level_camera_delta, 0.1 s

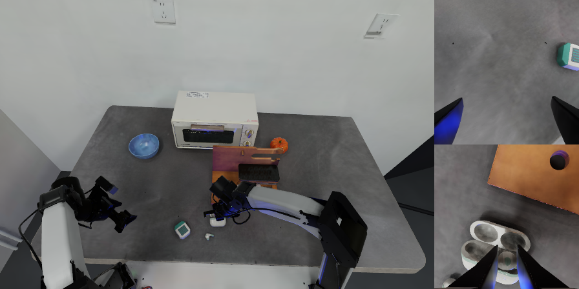R 41 781 305, -21 97 14, 94 16 29, 15. L -274 677 274, 41 84 35, 80 -14 -59, 77. Camera 812, 2 77 64, 100 -3 0

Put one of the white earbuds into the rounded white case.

R501500499499499499515 L500500500500500500501
